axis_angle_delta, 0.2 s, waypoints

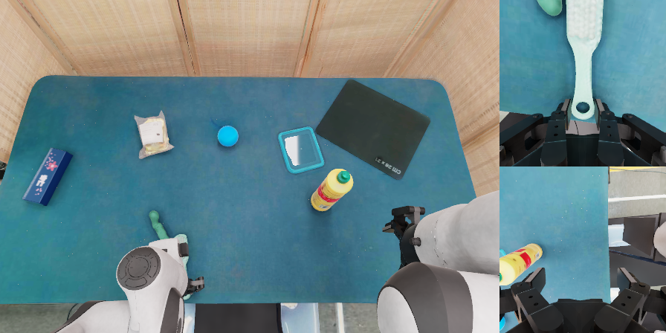R 325 -256 305, -1 2 -100, -100 1 1, 85. L 228 154 22, -13 -5 -99, 24 -97 2, 28. Camera 263 0 860, 35 1 -94, 8 -100 2

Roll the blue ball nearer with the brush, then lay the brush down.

left position: -0.1 0.2 0.2; rotation: 0.91 0.31 -0.28 0.9; gripper: 0.1
